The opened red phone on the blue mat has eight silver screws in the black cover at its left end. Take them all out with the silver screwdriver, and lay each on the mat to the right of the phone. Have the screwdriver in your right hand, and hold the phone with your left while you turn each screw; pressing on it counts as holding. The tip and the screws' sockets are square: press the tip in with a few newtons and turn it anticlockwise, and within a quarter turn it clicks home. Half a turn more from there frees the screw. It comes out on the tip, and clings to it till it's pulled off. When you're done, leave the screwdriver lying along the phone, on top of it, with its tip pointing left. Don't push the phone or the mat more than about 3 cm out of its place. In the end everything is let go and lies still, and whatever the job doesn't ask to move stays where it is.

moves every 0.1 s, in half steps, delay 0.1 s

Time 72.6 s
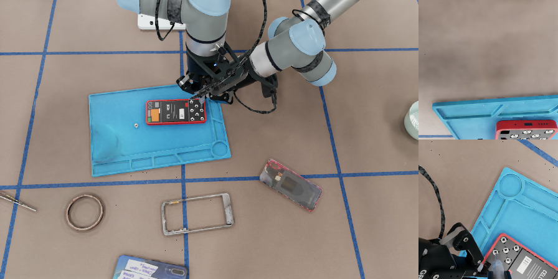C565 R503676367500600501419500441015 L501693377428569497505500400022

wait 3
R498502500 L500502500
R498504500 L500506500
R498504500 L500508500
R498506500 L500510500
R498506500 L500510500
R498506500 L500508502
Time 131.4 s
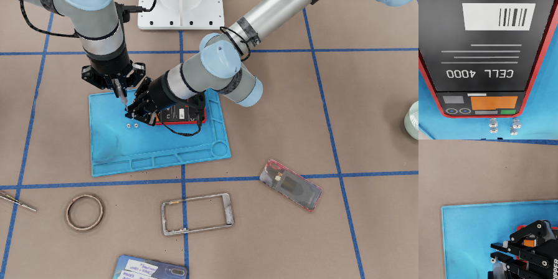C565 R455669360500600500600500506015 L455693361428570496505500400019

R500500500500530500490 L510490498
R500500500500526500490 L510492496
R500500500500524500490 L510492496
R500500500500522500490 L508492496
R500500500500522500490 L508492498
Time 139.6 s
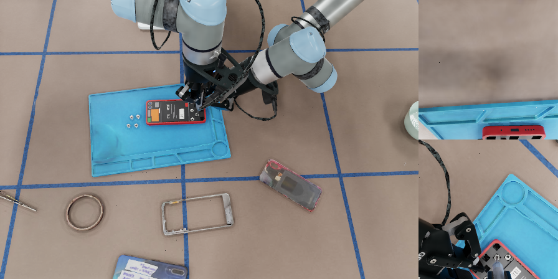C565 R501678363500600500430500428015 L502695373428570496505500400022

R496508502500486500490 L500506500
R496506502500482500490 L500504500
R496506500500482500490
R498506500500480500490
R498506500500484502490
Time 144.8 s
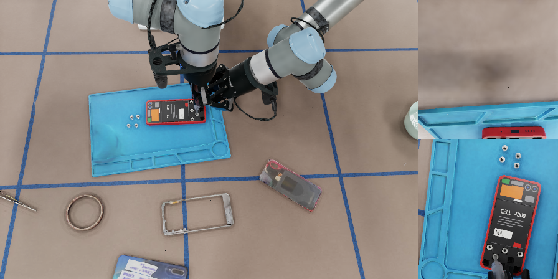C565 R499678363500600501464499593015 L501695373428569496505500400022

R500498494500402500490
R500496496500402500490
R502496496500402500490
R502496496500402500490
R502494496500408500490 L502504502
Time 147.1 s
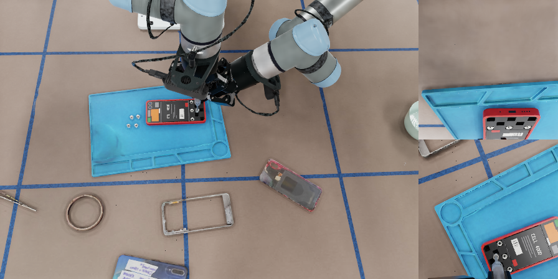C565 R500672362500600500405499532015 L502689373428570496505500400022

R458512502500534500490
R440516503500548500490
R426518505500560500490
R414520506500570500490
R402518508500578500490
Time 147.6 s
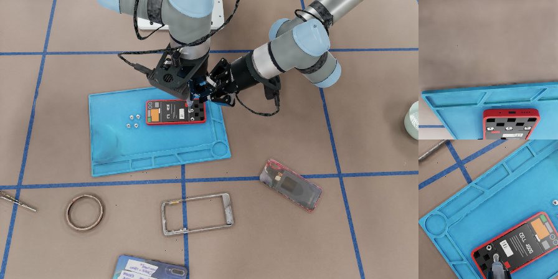C565 R493673362500600500414500552015 L502689373428570496505500400022

R393518509500584500490
R389516511500590500490
R387514513500592500490
R387510515500592500490
R391506515500588500490
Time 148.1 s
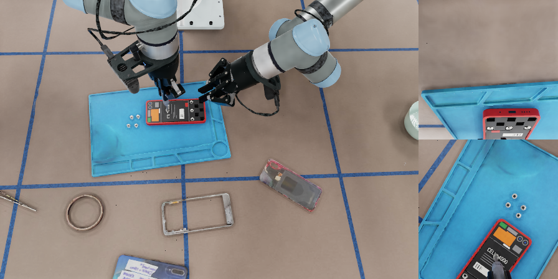C565 R475675364500600500450500587015 L502689373428570496505500400022

R397504515500584500490
R407502516500576500490
R419500514500566500490
R433500513500554500490
R452500510500540500490
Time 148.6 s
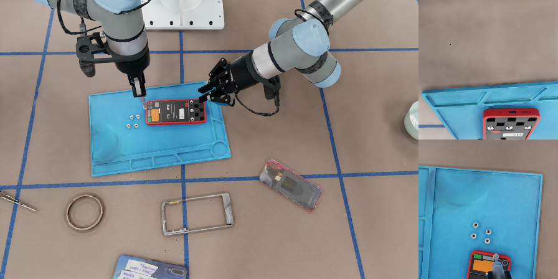C565 R462675366500600500486500599015 L502689373428570496505500400022

R468500507500526500490
R480500503500514500490
R488502501500508500490
R492502502
R496502500
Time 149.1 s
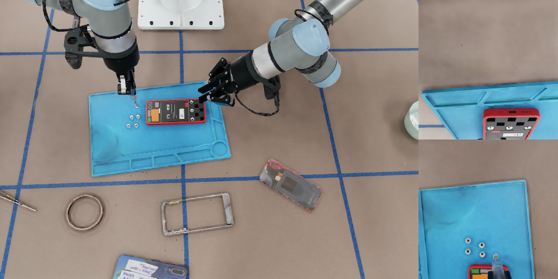C565 R459675367500600500494500600015 L502689373428570496505500400022

R496502500
hold
hold
L474506493
L411520482
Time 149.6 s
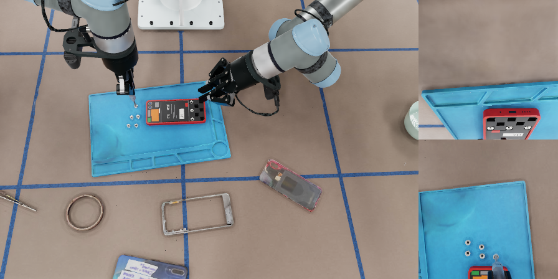C565 R459676367500600500495500600015 L501689373428570496505500400022

L329532468
L257534463
L289526471
L277516476
L315506484
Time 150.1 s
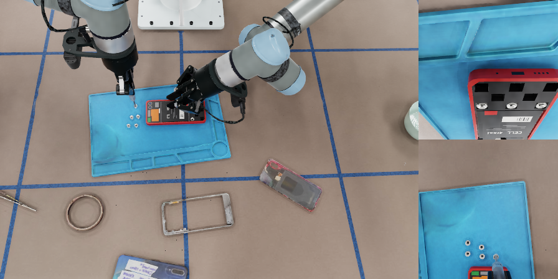C565 R459676367500600500495500600015 L472694368428570496505500400022

L366502490
L412500494
L452500498
L478500499
L490500500
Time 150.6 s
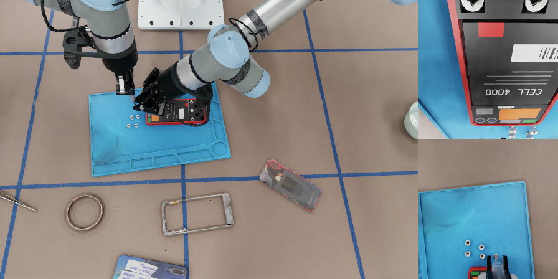C565 R459676367500600500495500600015 L458694367428570496505500400022

L496500500
hold
hold
hold
hold
L500500500500500500478
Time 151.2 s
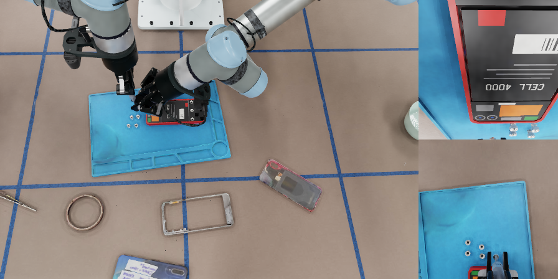C565 R459675367500600500495500600015 L458694367428570496505500400022

L500500498500500500478
L500500498500500500478
hold
L500500500500500500487
L500500500500500500492
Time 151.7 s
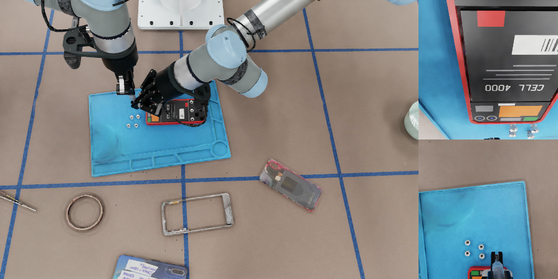C565 R459676367500600500495500600015 L458694367428570496506500400008

R500488500 L500502500500500500492
R500476500 L500506500500500500492
R500466500 L500508500
R500458500 L500510500
R502458502 L500508500
R502466502 L500506500
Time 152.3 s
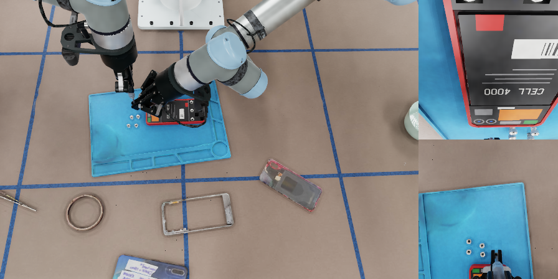C565 R459672367500600500495500600015 L458695367429570496506500400008

R502476502 L500512502
R500484500 L498516502
R500490500500544500490 L498514502
R500494500500590500490 L498512502
R500496500500632500490 L498506502500500502514
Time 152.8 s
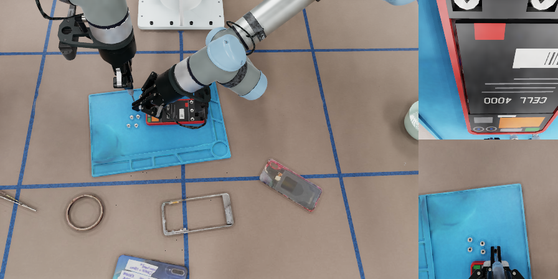C565 R459669367500600500503500600015 L458697367429570496505500400008

R502498500500660500490 L498504502500500502507
R502498500500674500490 L498502500500500500507
R502498502500682500490 L498500500500500500507
R500498502500660500490 L502494500
R500500502500638500490 L506490500
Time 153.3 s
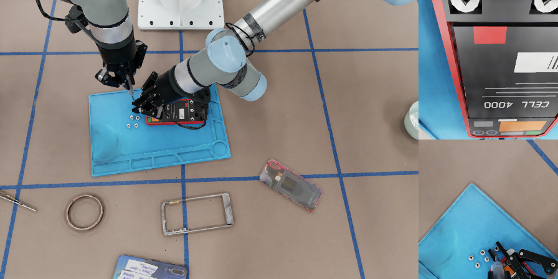C565 R459669367500600500576500565015 L458697367428570496505500400015

R500500502500614500490 L508484500
R500500502500592500490 L512484501
R502500502500574500490 L514484501
R502500502500560500490 L514484499
R502500502502552498490 L514486499500500500507
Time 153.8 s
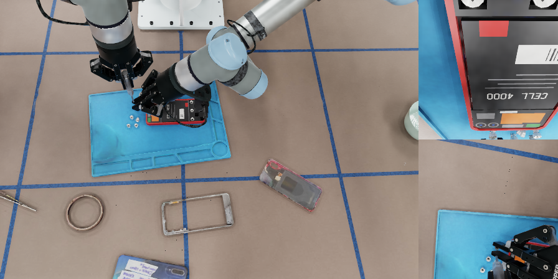C565 R459669367499600500599501516015 L458695367428569496505500400015

R502500502502544498490 L512486499500500500507
R500500502502538498490 L512488497500500500507
R500500500500534500490 L510488496500498500507
R498500500500530500490 L510490496
R498502500500528500490 L510490496
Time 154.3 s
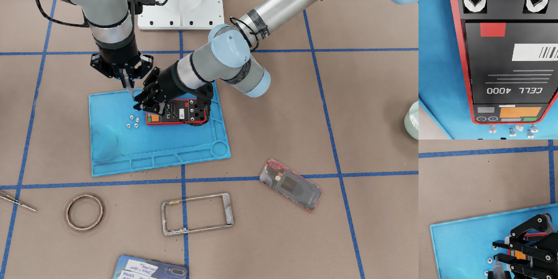C565 R459668367500600500600500495015 L460693368428569497505500400022

R498502500500526500490 L510492496
R498502502500524500490 L510492496
R498502502500522500490 L510492496
R498502502500522500490 L508492496
R498500502500522500490 L508492496
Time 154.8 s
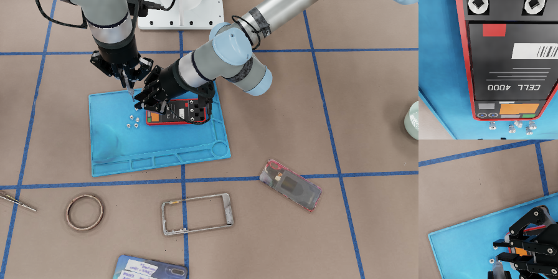C565 R459668367500600500598500482015 L460691368428569496506500400022

R500500502500520500490 L508494496
R500500502500520500490 L508494496
R500500502500520500490 L508494496
R500500502500522500490 L510492498
R500500502500518500490 L508494498
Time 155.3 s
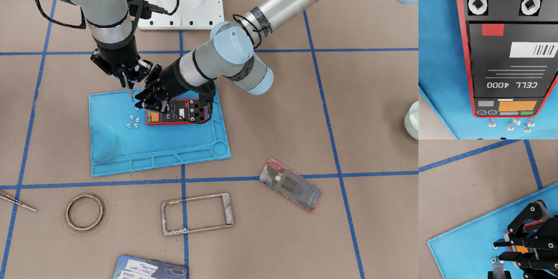C565 R459668367500600500596500471015 L461690368428569496506500400022

R500500502500558500490 L508496498
R500500502502598500490 L506498496
R500500504502636500490 L506498496
R500500504502662500490 L506498496
R500500502500676500490 L504500498
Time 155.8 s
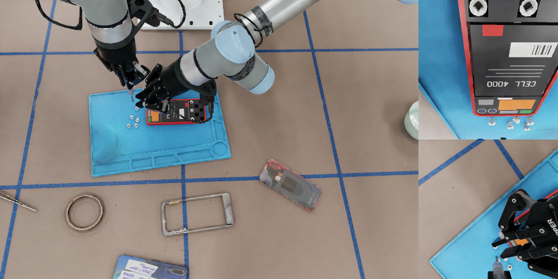C565 R459668367500600500574500433015 L461690368428569496506500400022

R500500500500682500490 L504500498
R500500500500688500490
R500500500500692500490
R500502500500650500490
R500502500500610500490
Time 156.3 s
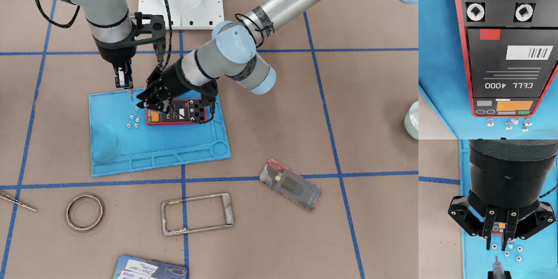C565 R459668367500600500495500400015 L462690367428569496506500400022

R500502500500570500490
R500502500500538500490
R500502502500518500490
R500502502500508500490 L549508488
L660520463
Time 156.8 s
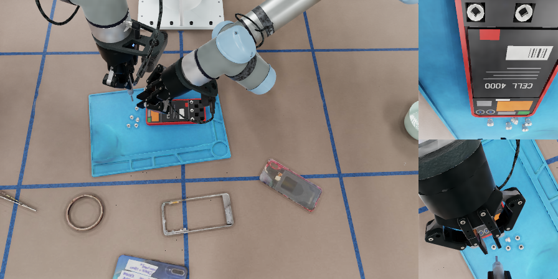C565 R459668367500600500466500406015 L462690367428570496506500400022

L769524446
L746520451
L740512461
L663506477
L605500489
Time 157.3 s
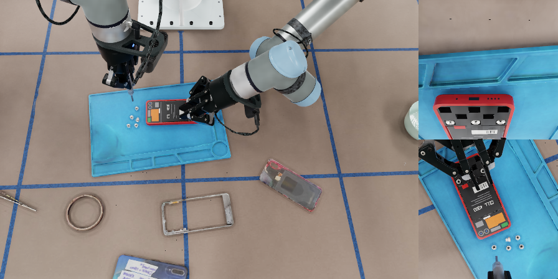C565 R459669367500600500465500406015 L495693361428570496506500400022

L558500495
L528498497
L512498499
L506498498
hold
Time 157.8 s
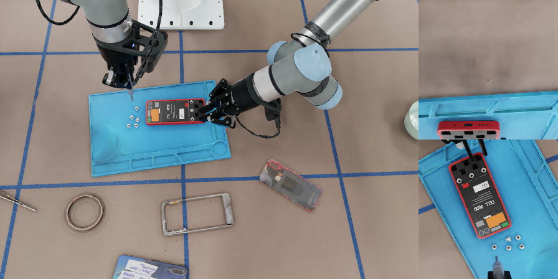C565 R459669367500600500466500406015 L502693360428569496506500400022

hold
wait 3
R510502498500504500490
R538510500500516500490
R576522503500530500490
R620532509500546500490
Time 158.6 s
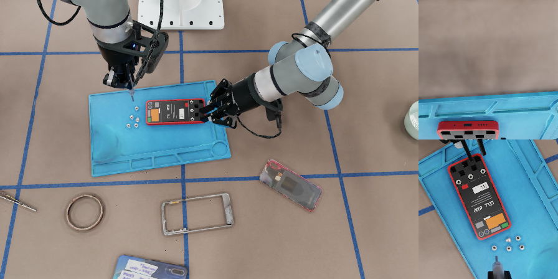C565 R461669367500600500462500407015 L503693360428569496506500400022

R657538517500560500490
R679540524500568500490
R685536530500568500490
R671528534500562500490
R637520530500550500490
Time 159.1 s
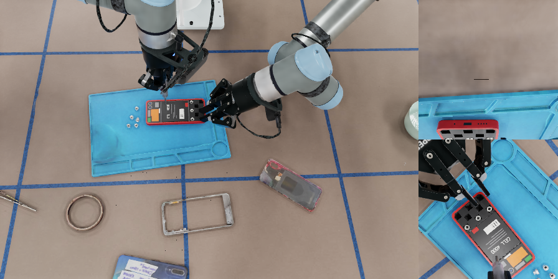C565 R485675370499600500435500424015 L502693360428569496506500400022

R593512522500534500490
R557506515500520500490
R530504507500510500490
R516502505
R508500502
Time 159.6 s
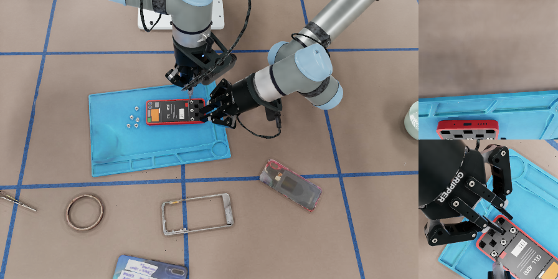C565 R496677372499600500425500434015 L502693360428569496506500400022

R506500502
R504500500
hold
hold
hold
